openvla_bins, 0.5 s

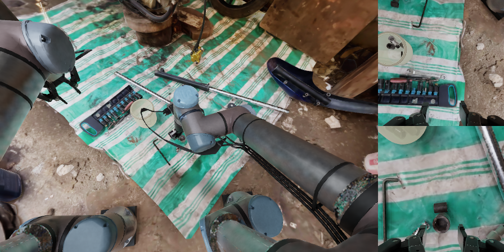R -30 41 732, -7 42 90, 80 -52 30, 48. L -405 -104 524, -7 43 90, -57 72 -38, 48. Camera 766, 7 -42 -91

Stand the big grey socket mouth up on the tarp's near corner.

125 145 165 126 139 151 140 128 128 128 128 128 128 140
